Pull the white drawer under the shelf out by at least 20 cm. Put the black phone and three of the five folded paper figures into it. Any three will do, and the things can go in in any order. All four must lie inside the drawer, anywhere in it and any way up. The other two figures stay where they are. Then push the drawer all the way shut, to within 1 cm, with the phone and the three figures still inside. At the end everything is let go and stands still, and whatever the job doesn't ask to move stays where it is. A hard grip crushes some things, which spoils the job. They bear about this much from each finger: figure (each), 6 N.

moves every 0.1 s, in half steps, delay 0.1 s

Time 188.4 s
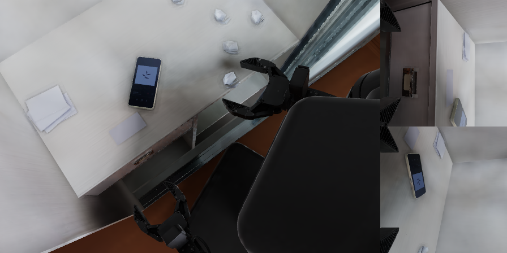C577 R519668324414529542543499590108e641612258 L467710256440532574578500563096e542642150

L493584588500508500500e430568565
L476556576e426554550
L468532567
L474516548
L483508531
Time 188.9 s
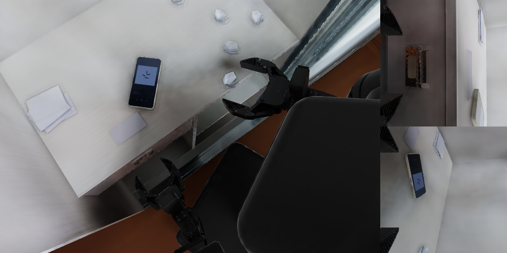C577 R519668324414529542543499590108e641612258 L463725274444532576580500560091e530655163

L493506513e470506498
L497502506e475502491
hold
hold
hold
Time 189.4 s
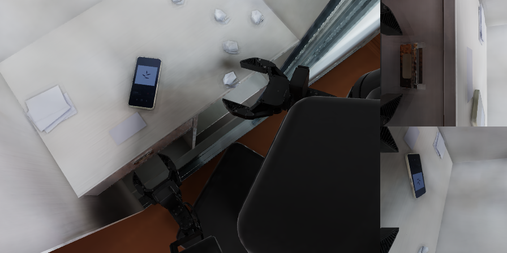C577 R519668324414529542543499590108e641612258 L461726277444532576580500559091e526657165

hold
L499496504
L497492508
L496492507
L494492508e475500491
L496490510e470500490
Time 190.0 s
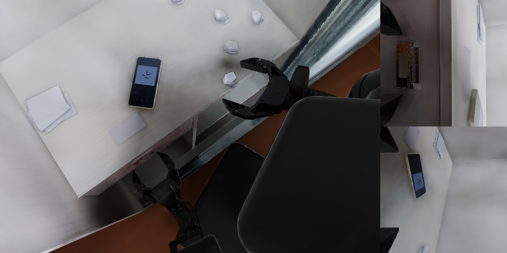C577 R519668324414529542543499590108e641612258 L461725278444533576580500560091e525657165

L497490511
L500494508
L497500506
L496500507
L496500507e479502498
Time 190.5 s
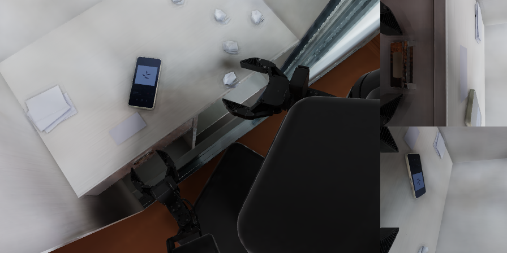C577 R519668324414529542543499590108e641612258 L460724280444532576580500559091e521657165

L496500507e477502497
L496500507
L497500508
L500500500
L500500500
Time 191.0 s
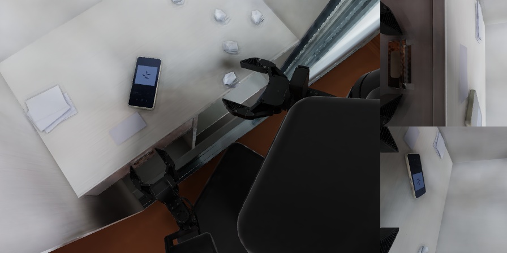C577 R519668324414529542543499590108e641612258 L459724281444533576581500559091e518658165

hold
hold
hold
hold
L503498494500500500486
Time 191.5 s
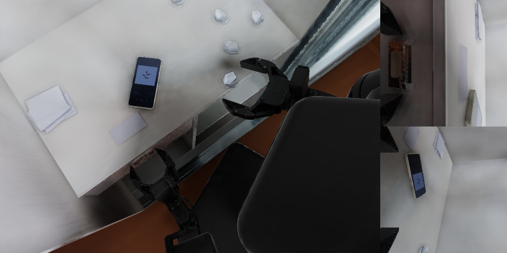C577 R519668324414529542543499590108e641612258 L459724281444533576581500559091e518657165

L507496490500502500486
Re512496530 L504496493500502500475
Re512496530 L500498497500500500482
R497502494 L499498499500500500488
L499496501500500500490
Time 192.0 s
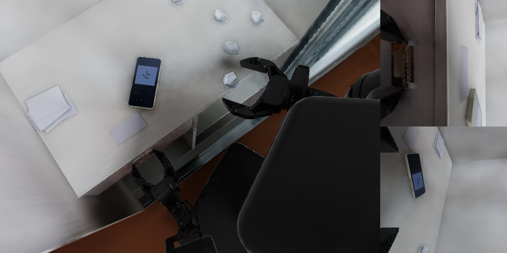C577 R519668324414529541543499590108e642611261 L460724280444533576581500559074e519657163

L499496501500500500490
L499496501500500500490
L506498492
L513498482
Re516492548 L530496457
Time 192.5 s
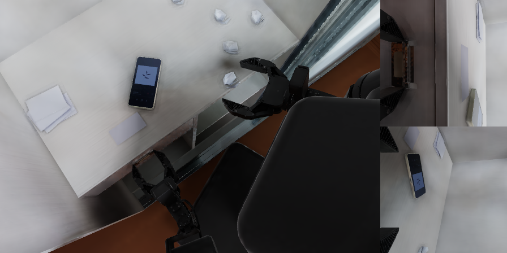C577 R519668324414529542543499590108e643611262 L461724279445533576581500559074e519656162

Re520490558 L545498437
R503506497500504500500 L559498418
R508510509499514499500 L565498409
R515522519499528499490e496516507 L569498405
R519528526499540499490e490530504 L568498406
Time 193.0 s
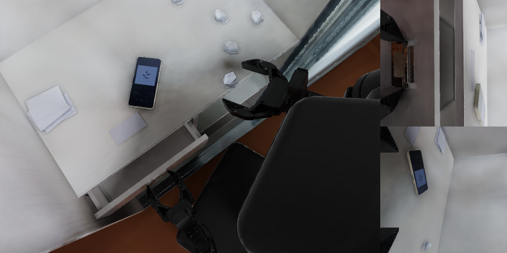C577 R520670325418530548550499587107e643612264 L474724261445533576581500559074e524649151

R520540517496542499482 L568498406
R522544517493546498486 L569498405
R527546516494548500484e468552487 L567498411
R527542516497546500490e469556502 L564498413
R518540510497540500486 L552498430
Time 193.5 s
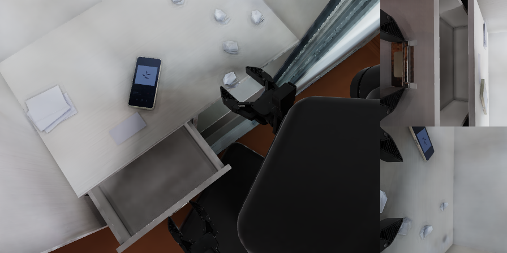C577 R527680331444533576580500560085e635623257 L490724238445533576581500559074e529640141

R521538513497542500490 L543498441e524482490
R521542510500534500493e467550512 L527498462e520488497
R515546507500524500500e481548541 L517498475
R506538506501508499500 L507496490501500501517
R504526504 L504496496501500501517
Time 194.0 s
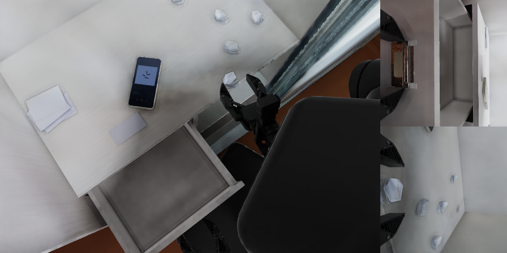C577 R530691333467535588594501535074e626634256 L498724228445533576581500559075e533636138

R510514504e511510540 L501500499500500500514
R511504506e513506540 L501502499499500499506
R507498504
R511500503
R513500504
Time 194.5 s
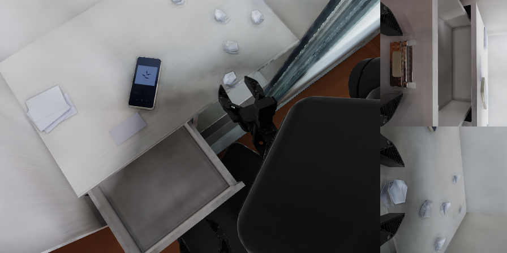C577 R530693332466534588594501535074e626637259 L498723228444532577581500559090e533636138

R513500504
R508500503
R504500501
hold
hold
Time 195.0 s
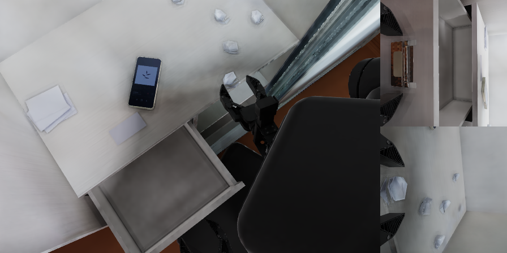C577 R531693333467534588594500535074e626637261 L498724227445533576581500559090e533636138

hold
R497504503500502500500
R493508507
R491510508500504500500e492524538
R494508508e498522552
R486504508501502501500
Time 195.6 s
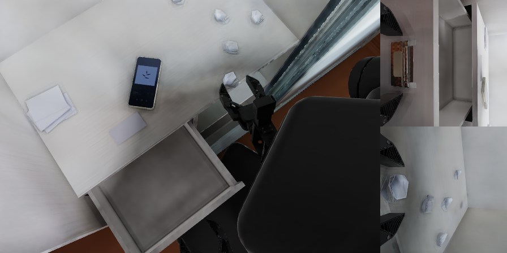C577 R531695334470535589595500532074e625639264 L498724227445533576581500559090e533636138

R487508507
R489510508500504500500e489522541
R493508507e493520554
R489504505
R494512500
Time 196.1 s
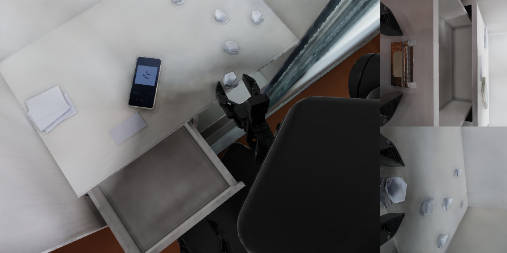C577 R529697336472534590596500529074e624643273 L498724227445533576581500559090e533636138

R499510499e495508527
R499510499e495508532
R496512501
R497510500
R499508501
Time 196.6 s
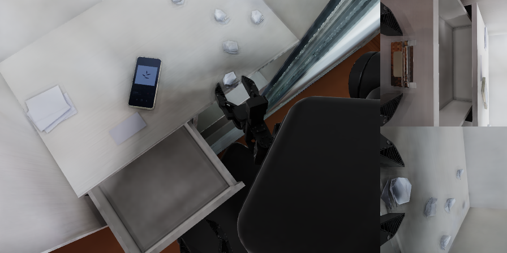C577 R529699336472534590595500530074e623645278 L498724227445533576581500559090e533636138

R497508500
R497510500e494506514
R499512499e494506517
R500500500500500500500
R500500500
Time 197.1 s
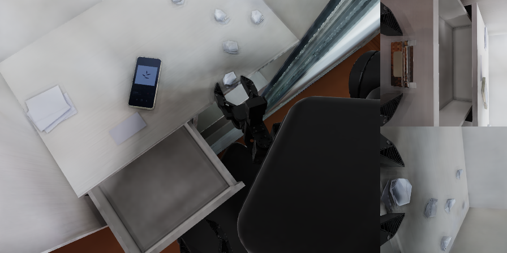C577 R528700336472533590596501529074e622646280 L498724227445533576581500559090e533636138

hold
hold
hold
R502498493500498500462
R503494489500498497462
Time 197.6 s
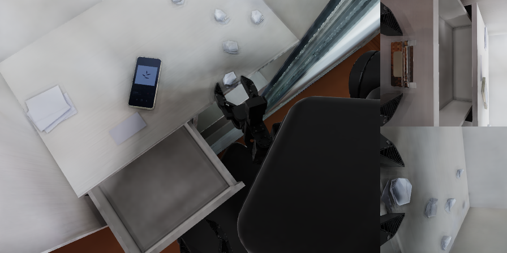C577 R528700336472533590596501529070e622645280 L498724227445533576581500559090e533636138

R504496490500500497470
R501500496499500499488
hold
hold
hold
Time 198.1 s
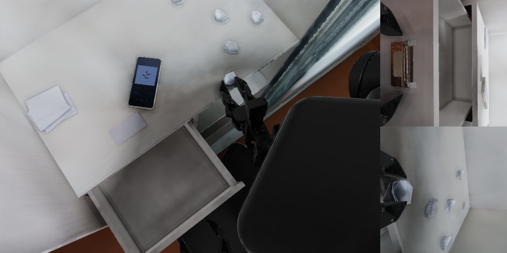C577 R529699335472534590595500530037e623645280 L498724227445533576581500559090e533636138

hold
R501490499
R501480499
R501458501
R500444503
R500462503
R500486503e503496489
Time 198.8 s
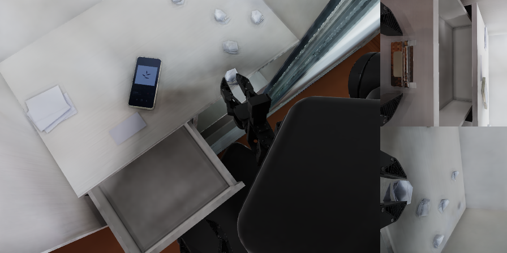C577 R529692334472535589595500530037e625643280 L498724227445533576581500559090e533636138

R503498503e500498489
R503498503
R500496503
R500496503
R500496503
hold
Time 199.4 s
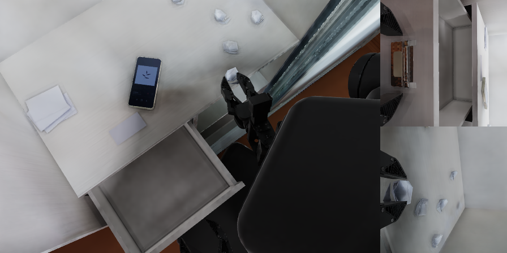C577 R529691334472535589595500530037e626642280 L498724227445533576581500559090e533636138

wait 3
R485498496497494500500
R470496490493488498500
R441488476487474496500
R416482465483464494500
R403476460482460493500
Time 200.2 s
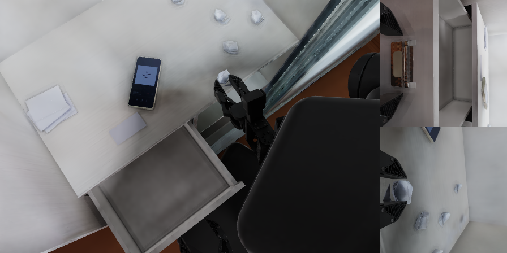C577 R521690331462542582591500542037e626643283 L498724227445533576581500559090e533636138

R400474460482458490500e475522535
R407476450482458487500e460530525
R416480442480462486500
R435488418480468483500
R451494406482474481500
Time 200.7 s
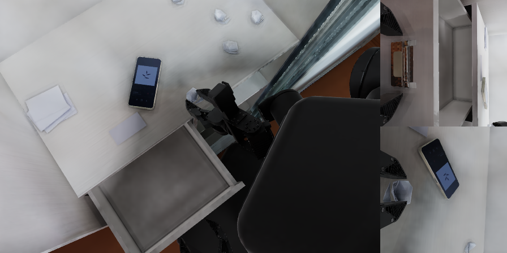C577 R499688316444563555570499572037e617649289 L498724227445533576581500559090e533636138

R471510389482480481500
R485518389482486481500
R486546391482490481500
R476562403485492484500
R467588432490494487500e456516492
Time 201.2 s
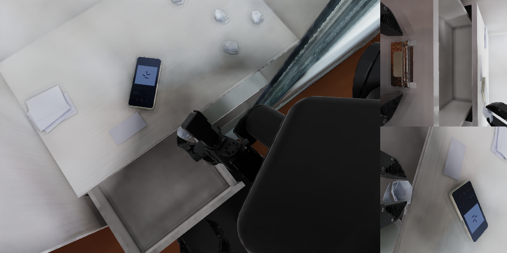C577 R494694290451579536560500580037e603657279 L498724227445533576581500559090e533636138

R457600464496498493500e459516518
R465606484
R476604490
R490592493499498496500
R499574496e487504535
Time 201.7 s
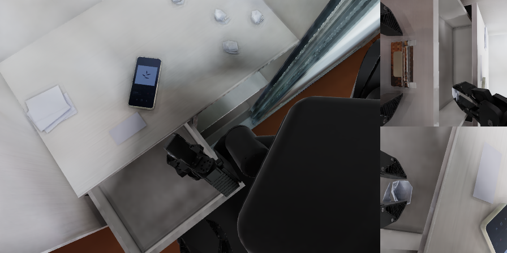C577 R485719283454582533559501581037e595660280 L498724227445533576581500559090e533636138

R500548497e491504539
R501532501
R500514497
R503506497
hold
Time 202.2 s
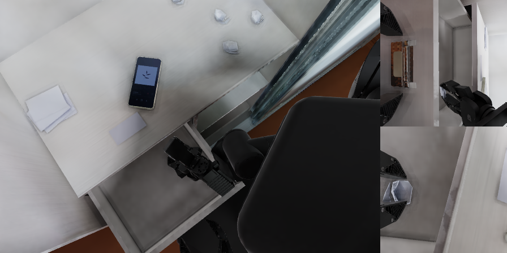C577 R485727283454583533559500581037e593660284 L498724227445533576581500559090e533636138

hold
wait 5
R500500500500500500521
R500500500500500500520
R500482500500500500516
R500462500500500500506e497500525
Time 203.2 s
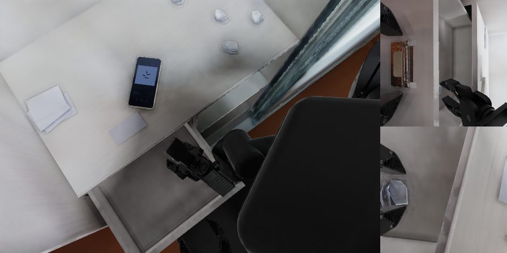C577 R485727283455583533558500581054e593660285 L498724227445533576581500559090e533636138

R503422509500502503500e502498525
R504392516503502506500
R523390539504512507500
R547406560506520509500
R568436582510526510500
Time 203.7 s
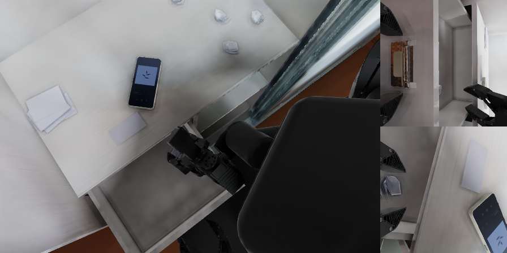C577 R489706288454581537563500578057e597659288 L498724227445533576581500559090e533636138

R578456592511530511500
R580470597514530512507e591458487
R576474602515530513507e584454474
R575482606517532512505
R567482613522530512500
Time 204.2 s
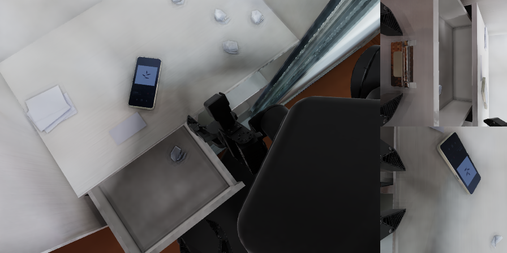C577 R506695313457569558581501558062e616650288 L498724227445533576581500559090e533636138

R562482613525528512510
R562486613524526510510e533474479
R562484613524526510508e524480476
R567484616524528507500
R562488610523526506500
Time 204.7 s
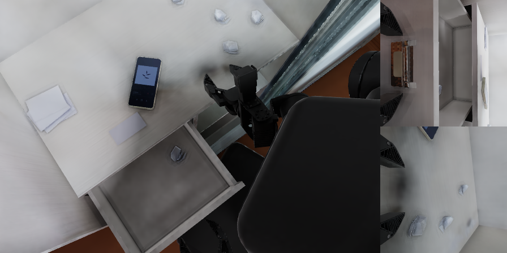C577 R521689342467549581593501537072e625644286 L498724227445533576581500559090e533636138

R558490606523524506500
R545508581517518503500
R534524561513514502500
R518526533507508502500
R508524511
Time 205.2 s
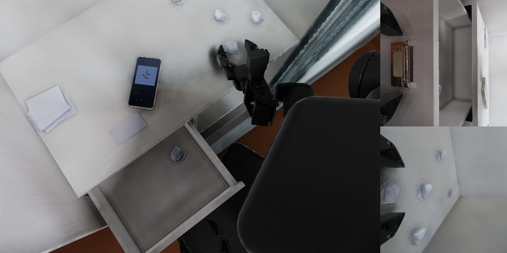C577 R531691362479535591597501522073e624644286 L498724227445533576581500559090e533636138

R501512501
R500506500
hold
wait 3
R497504503
R496510504
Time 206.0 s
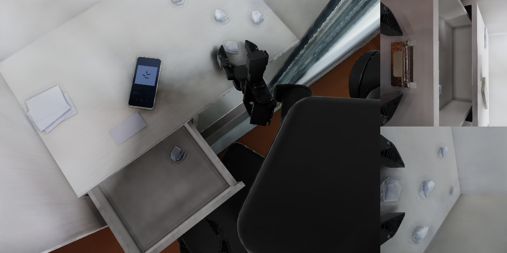C577 R532693363480534592598500522073e623645286 L498724227445533576581500559090e533636138

R494512506
R494508503
R494508503
R494512503
R494514506
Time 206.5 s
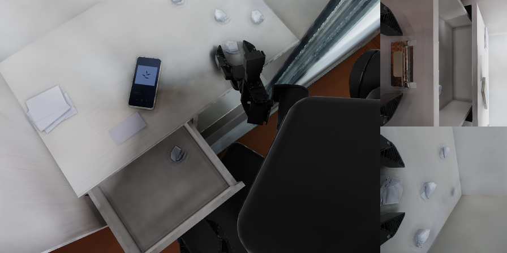C577 R531696364480534592598501522073e621647286 L498724227445533576581500559090e533636138

R496508504e494504514
R499508501e497502514
R499512501
R500514500
R500512500
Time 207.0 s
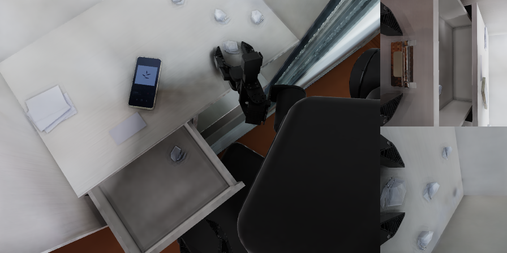C577 R530698365480534592598501521073e620648287 L498724227445533576581500559090e533636138

R499510499
R499510499
R500508500
R501510499
R501514499
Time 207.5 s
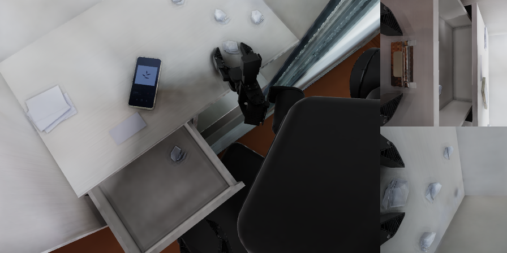C577 R530700365479533592598501521073e619648287 L498724227445533576581500559090e533636138

R500500500500500500500
R500500500
hold
hold
hold
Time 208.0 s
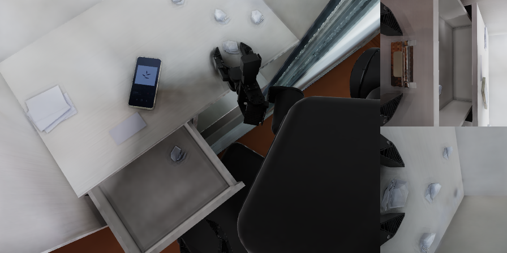C577 R529700365479533592598502521073e618649287 L498724227445533576581500559090e533636138

R504498499499500499468
R509494497499500496468
R507496499499500496475
R506502500499502499491
R503502500
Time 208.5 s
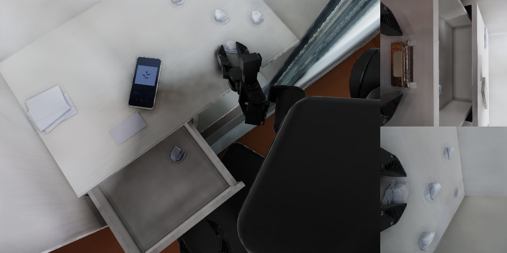C577 R530699365480534592598500522043e619648287 L498724227445533576581500559090e533636138

hold
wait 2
R501502501500500500505
R501500501500500500505
R501500501500500500496
R500502500500500500494
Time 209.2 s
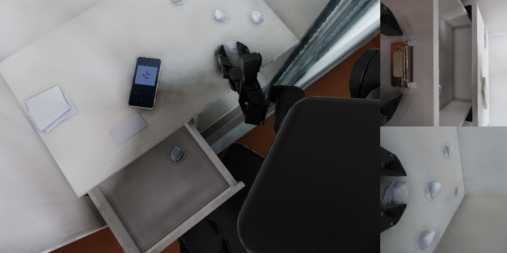C577 R530699365480534592598500521046e619648287 L498724227445533576581500559090e533636138

R500502500500500500495
hold
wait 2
R500490500
R500478500
R500456500
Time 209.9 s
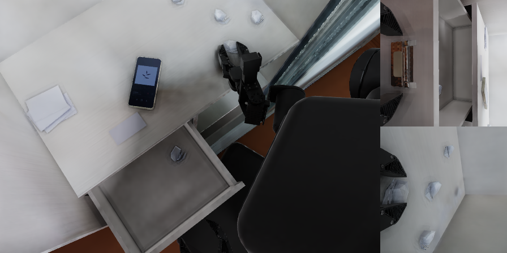C577 R530699365481535592598500521042e619648287 L498724227445533576581500559090e533636138

R499440501
R499458501
R499482501
R499494501
R499494501
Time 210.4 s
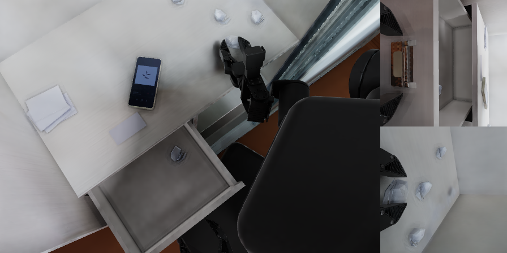C577 R531692364480535592598500521042e622646289 L498724227445533576581500559090e533636138

R499492501
R499494501
hold
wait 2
R487500490499492499500
R475500477496486499500
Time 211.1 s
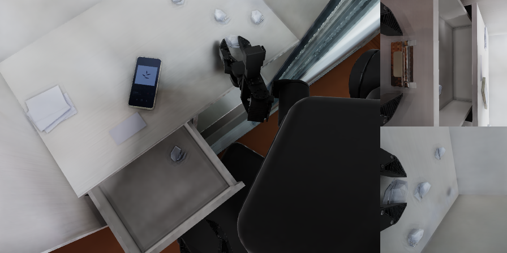C577 R530691364480534592598500522042e622645290 L498724227445533576581500559090e533636138

R450506451487472496500
R428508431482462493500
R421502418482458493500
R418500410482456493500
R427498401482460490500
